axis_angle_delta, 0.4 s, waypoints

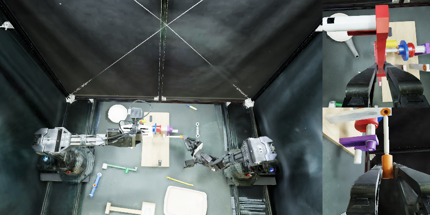R 136 -137 133, 69 71 -12, 16 1 99, 16. L 152 110 245, 59 -1 -81, -1 -100 1, 8. Camera -218 11 1249, 43 -1 -90, 2 -100 2

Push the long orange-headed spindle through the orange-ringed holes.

right position: 0.0 1.3 -0.1; rotation: -0.06 0.29 -0.96 0.2; gripper: 0.0
left position: 0.0 0.0 0.0; gripper: 0.0
